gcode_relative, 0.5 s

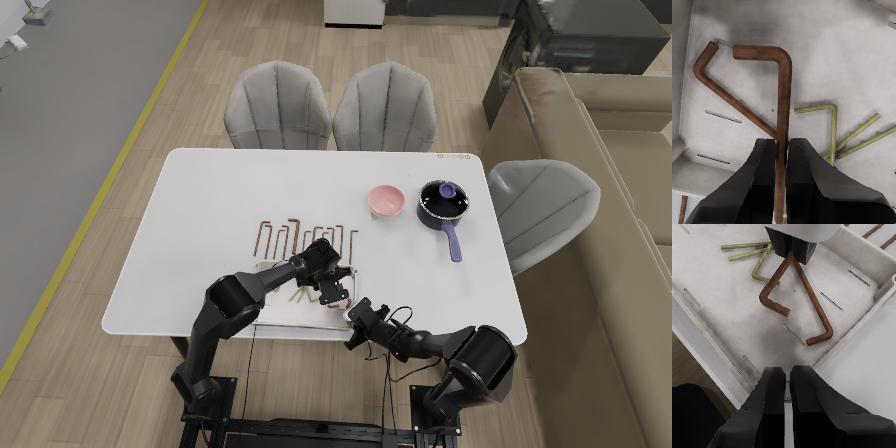R 203 -80 54, 48 50 -72, 72 -69 0, 2. L 302 9 57, 8 4 -100, -28 96 1, 6. Camera -140 -42 1045, 56 2 -83, 4 -100 0

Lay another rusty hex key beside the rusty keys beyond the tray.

T1 G91 G1 X0.0 Y0.0 Z0.0 A0.0 B0.0 C0.0 S2.5
T2 G91 G1 X0.6 Y-0.6 Z0.1 A0.0 B0.0 C0.0 S0.0
